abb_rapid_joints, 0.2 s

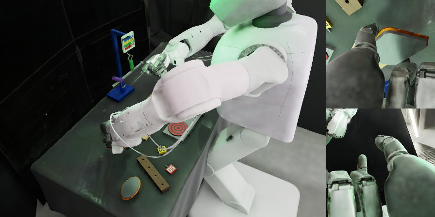R joints 72 -37 0 88 -4 10 0, 429 75 256, -33 91 25, -61 -41 68, 31, tips -45 -76 199, -43 -115 198, -24 -79 95, -4 -82 90, 15 -87 80. L joints 136 -61 -85 96 -97 -18 4, 426 382 93, 9 8 -99, 96 -28 6, 69, tips -55 59 198, -55 144 198, -25 78 98, -4 80 93, 15 85 83. Camera -16 879 870, 32 -66 -68, -90 -43 -2
T_ROB_R: MoveAbsJ [72.1,-37.0,-0.4,88.3,-4.1,10.1,0.4], vmax, fine, tool0;
T_ROB_R: g_MoveTo 31.4;
T_ROB_R: Set_thumb [-45.4,-75.7,198.6];
T_ROB_R: Set_index [-42.5,-115.5,197.8];
T_ROB_R: Set_middle [-23.8,-79.3,95.3];
T_ROB_R: Set_ring [-4.0,-81.5,90.3];
T_ROB_R: Set_little [15.0,-87.0,80.5];
T_ROB_L: MoveAbsJ [136.3,-61.2,-84.9,95.8,-97.3,-18.1,3.6], vmax, fine, tool0;
T_ROB_L: g_MoveTo 68.7;
T_ROB_L: Set_thumb [-54.9,59.3,198.2];
T_ROB_L: Set_index [-55.0,144.3,198.1];
T_ROB_L: Set_middle [-25.3,78.3,97.7];
T_ROB_L: Set_ring [-4.0,79.9,93.2];
T_ROB_L: Set_little [14.8,84.7,82.9];

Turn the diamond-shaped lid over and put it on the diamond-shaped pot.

T_ROB_R: g_MoveTo 34.3;
T_ROB_R: Set_thumb [-45.3,-76.0,198.5];
T_ROB_R: Set_index [-42.4,-115.0,197.6];
T_ROB_R: Set_ring [-4.0,-81.5,90.4];
T_ROB_L: MoveAbsJ [136.6,-61.3,-84.9,95.6,-96.8,-17.8,4.5], vmax, fine, tool0;
T_ROB_L: g_MoveTo 24.8;
T_ROB_L: Set_index [-54.7,143.5,198.2];
T_ROB_L: Set_middle [-25.2,78.2,97.8];
T_ROB_L: Set_ring [-4.1,80.0,93.1];
